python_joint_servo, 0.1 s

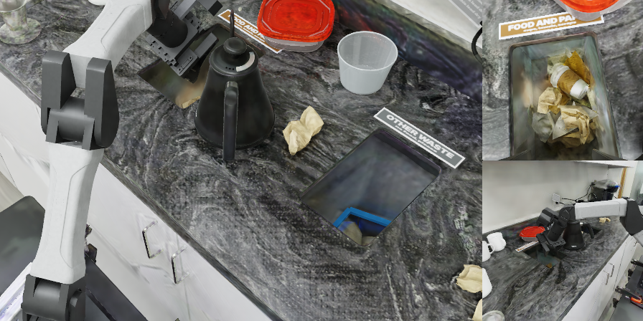R joints 31 135 129 -53 15 34, 483 263 23, 56 2 -83, -10 -99 -9, 74. Camera -70 -465 841, 44 45 -78, 71 -71 0
arm.servo_j([0.537, 2.363, 2.255, -0.933, 0.269, 0.596])
arm.gripper.move(0.074)

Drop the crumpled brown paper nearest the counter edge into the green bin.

arm.servo_j([0.560, 2.244, 2.265, -1.038, 0.283, 0.616])
